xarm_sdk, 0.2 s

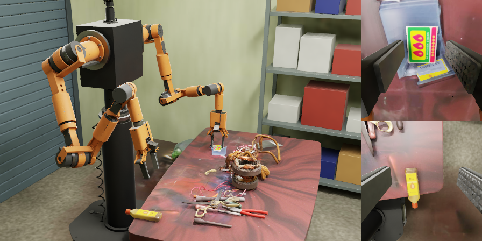R 370 -417 226, 25 -2 -97, -6 -100 0, 73. L 422 343 39, -1 1 -100, -100 -2 1, 50. Camera 938 -1681 939, -32 88 -34, 94 34 0
right.set_servo_cartesian([369.7, -417.4, 226.3, 180.0, -14.7, -3.4])
right.set_gripper_position(850)
left.set_servo_cartesian([422.2, 342.7, 38.7, 179.6, 0.3, -88.9])
left.set_gripper_position(582)

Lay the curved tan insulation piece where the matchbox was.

left.set_servo_cartesian([423.2, 342.7, 49.5, 179.6, 0.3, -88.8])
left.set_gripper_position(515)
